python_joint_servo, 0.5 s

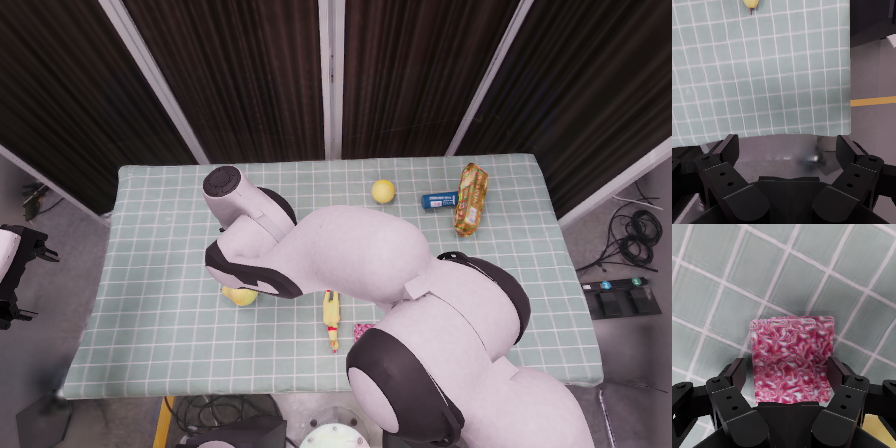R joints 26 49 21 -90 -22 134 69, 501 226 17, -1 -1 -100, -85 -53 1, 72. L joints 12 -31 24 -144 13 115 74, 310 498 308, 1 1 -100, -100 2 -1, 85. Camera 193 8 889, 41 3 -91, 7 -100 0
right.servo_j([0.447, 0.852, 0.372, -1.575, -0.392, 2.341, 1.209])
right.gripper.move(0.072)
left.servo_j([0.212, -0.533, 0.414, -2.506, 0.230, 2.012, 1.284])
left.gripper.move(0.085)

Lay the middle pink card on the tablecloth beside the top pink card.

right.servo_j([0.450, 0.859, 0.370, -1.566, -0.392, 2.340, 1.208])
